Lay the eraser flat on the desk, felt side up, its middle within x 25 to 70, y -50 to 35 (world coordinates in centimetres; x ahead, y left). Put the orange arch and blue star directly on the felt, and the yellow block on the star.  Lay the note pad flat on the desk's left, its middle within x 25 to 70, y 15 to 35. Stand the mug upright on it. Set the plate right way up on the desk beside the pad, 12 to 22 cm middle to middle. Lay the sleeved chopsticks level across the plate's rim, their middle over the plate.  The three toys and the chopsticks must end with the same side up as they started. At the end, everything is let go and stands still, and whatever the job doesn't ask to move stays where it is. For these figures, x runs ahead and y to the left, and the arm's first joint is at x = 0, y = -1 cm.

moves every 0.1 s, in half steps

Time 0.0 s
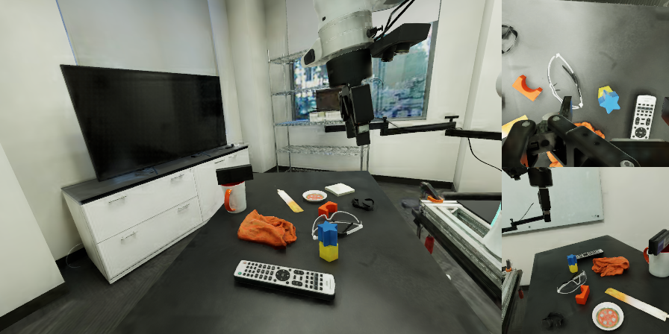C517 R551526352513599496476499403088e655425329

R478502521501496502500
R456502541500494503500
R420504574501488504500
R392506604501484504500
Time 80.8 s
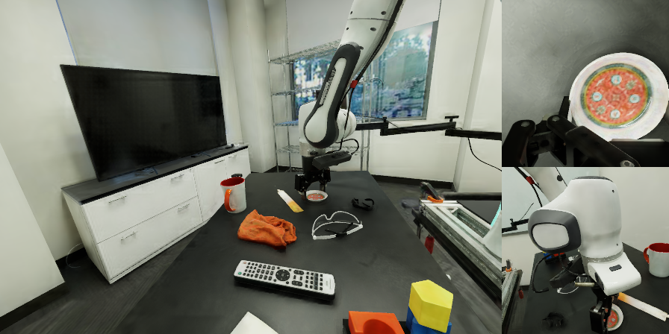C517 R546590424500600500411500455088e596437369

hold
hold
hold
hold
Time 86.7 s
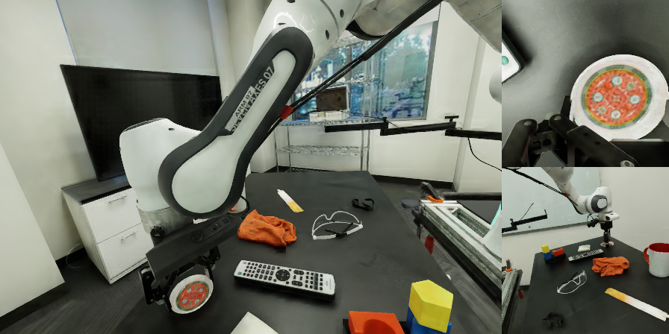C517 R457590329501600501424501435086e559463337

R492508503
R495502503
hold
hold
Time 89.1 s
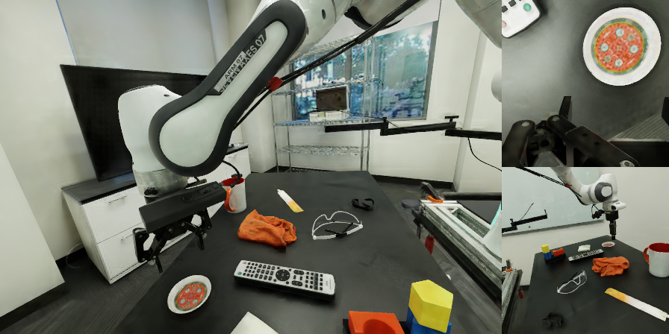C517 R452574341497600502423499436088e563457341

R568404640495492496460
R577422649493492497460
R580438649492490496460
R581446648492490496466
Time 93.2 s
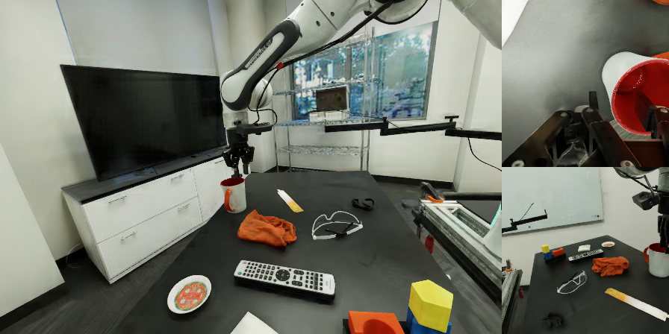C517 R481560426497600494430494429042e578451370

R492530506
R492524506
R491520504
R492518503
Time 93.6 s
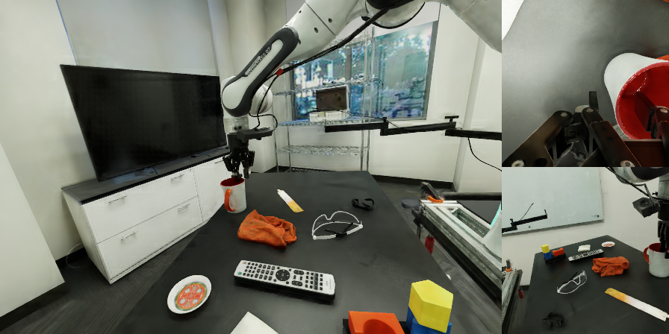C517 R481564427497600494430494429042e577452371

R492518503
R493518505
R493514505
R493512505
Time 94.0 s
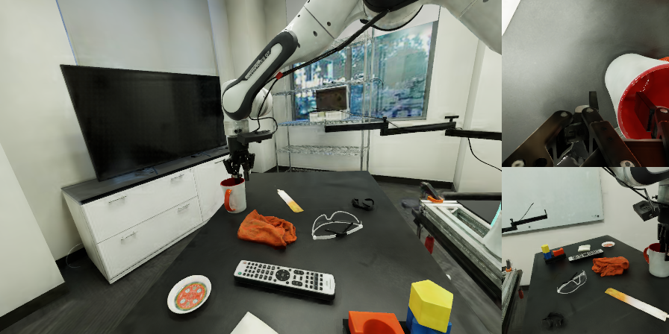C517 R481566427497600494430494429042e577453371

R495508503
R495506503
R495504503
R494502502
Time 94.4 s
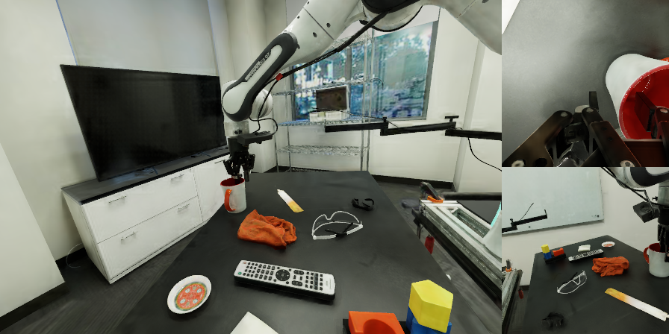C517 R481567427497600494430494429042e576454371

R494502502
R496502501
hold
hold
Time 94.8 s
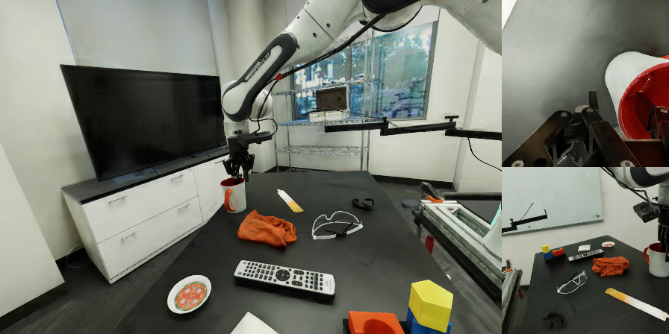C517 R481567427497600495430494429042e576454371

R498502501501500502460
R498502501501500502460
R500502500500500500461
R500502500500500500470
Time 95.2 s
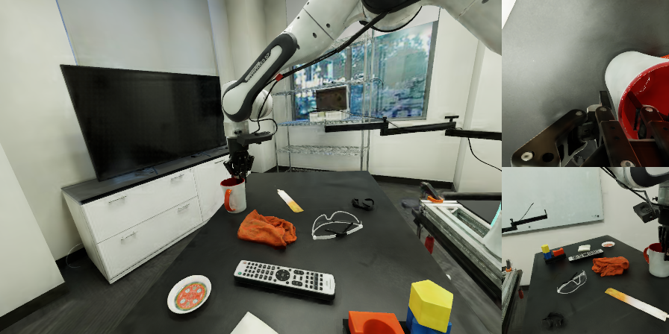C517 R481567427496600495430494429017e576454371

R500502500500500500479
R500500500501500502488
R500500500501500502492
R500500500501500502492
R500500500501500502492
R501500502
R501500502
R501500502
hold
R500476500
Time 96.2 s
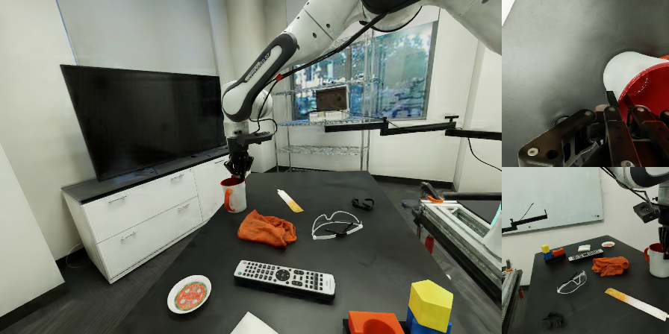C517 R480567427496600495430493428009e576454371

R502450499
R503422483
R506394467
R513386422
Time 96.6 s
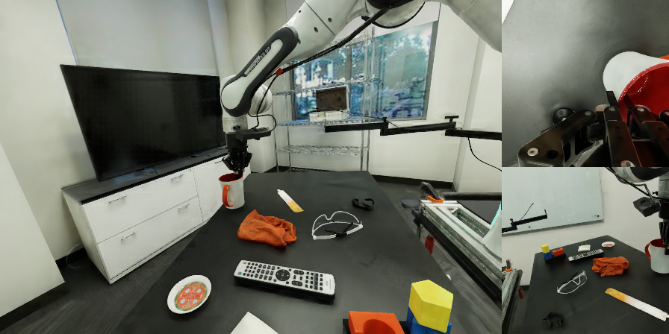C517 R479561426495600496431493428009e578451369

R526390381498498497492
R535412340
R545434315
R550454305498500497492
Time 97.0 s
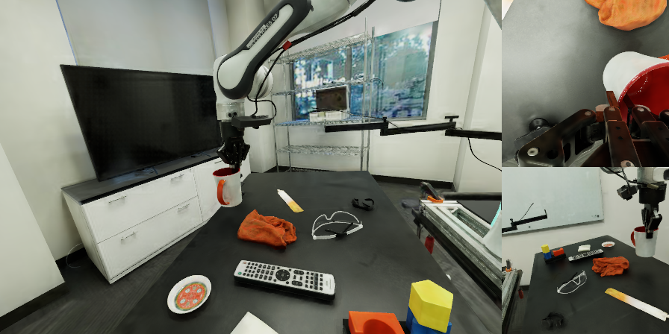C517 R479551406496600495433493426009e583442360

R551466306
R550472312
R551472316501502502492
R548472320
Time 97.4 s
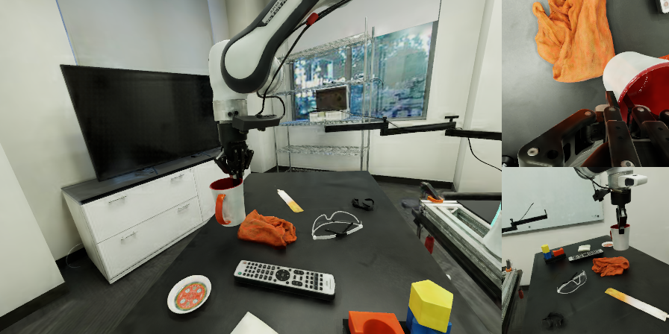C517 R483551377497600494434493425009e589434350

R546470324501500502492
R545470325
R540470326502500503492
R539472327
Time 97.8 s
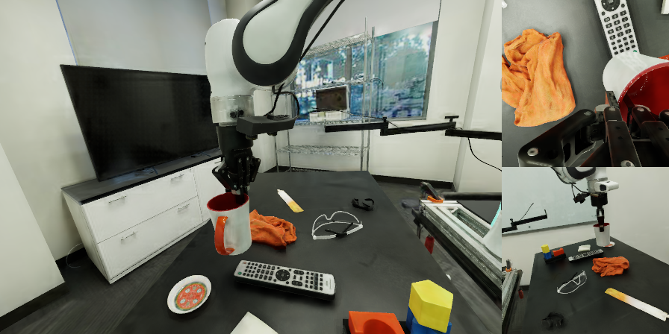C517 R487551350497600493436493424009e594429342

R538474330
R536480337502502503492
R532486345
R528498367502500503492
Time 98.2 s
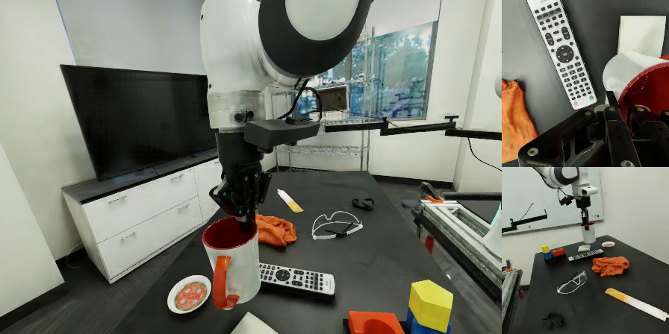C517 R491552324497600492437492423009e597428336

R523508385
R516522430
R508534463505502504492
R500524490505502504492
